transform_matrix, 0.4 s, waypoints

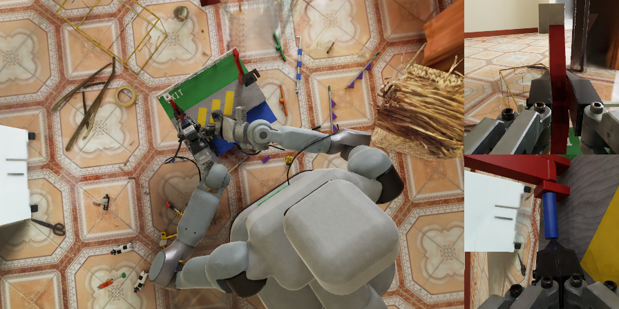R 447 137 336, 57 69 -44, -2 -52 -85, 0. L 529 132 440, 100 -6 2, -6 -100 -1, 12. Camera 223 91 1533, 4 -3 -100, -56 -83 0
right matrix: 0.820 -0.020 0.573 0.447 -0.496 -0.525 0.692 0.137 0.287 -0.851 -0.440 0.336; gripper: 0.000
left matrix: -0.019 -0.055 0.998 0.529 -0.013 -0.998 -0.056 0.132 1.000 -0.014 0.018 0.440; gripper: 0.012

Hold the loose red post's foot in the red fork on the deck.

right matrix: 0.818 -0.019 0.575 0.434 -0.498 -0.524 0.691 0.126 0.289 -0.851 -0.438 0.345; gripper: 0.041
left gripper: 0.010
